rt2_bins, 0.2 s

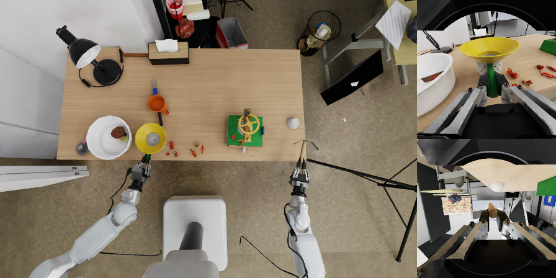R 497 -582 97, 95 -24 -20, 25 97 0, 16. L 533 194 89, 92 -24 -31, -25 -97 0, 16. Camera 474 -110 1127, 13 0 -99, -2 -100 0

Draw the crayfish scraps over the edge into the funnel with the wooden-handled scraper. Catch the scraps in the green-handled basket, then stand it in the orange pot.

0 127 128 132 128 128 128 255 128 128 129 128 128 128 255
